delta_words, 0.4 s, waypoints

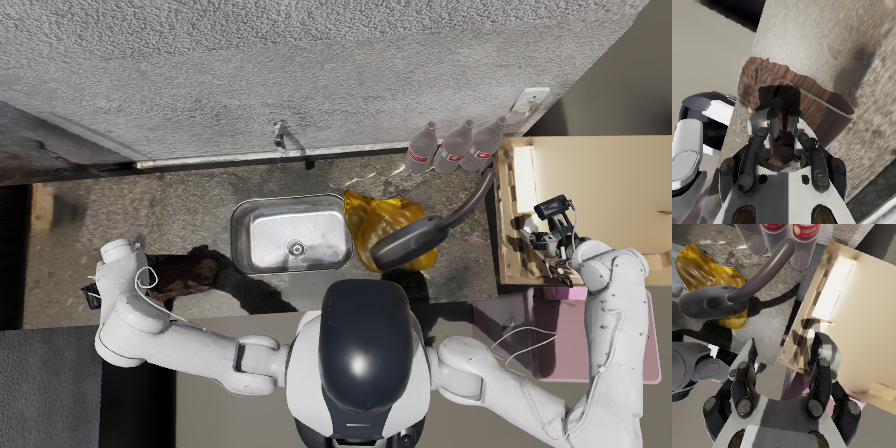R 456 1055 186, -26 80 54, 92 5 38, 74. L -699 1222 46, -38 90 -21, -48 0 88, 9. Camera 1357, -6 98 19, 100 6 0

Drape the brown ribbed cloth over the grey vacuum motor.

R right 0 open 1 L right 50 up 97 near 14 cw 11 tipright 1 close 9
